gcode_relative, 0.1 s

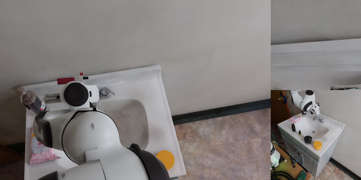R 631 81 72, 45 23 -86, 2 -97 -25, 0. Camera 169 -103 949, 44 -9 -89, -22 -98 0

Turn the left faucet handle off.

G91 G1 X-6.0 Y-0.5 Z9.1 A-0.1 B0.0 C0.0 S0.0
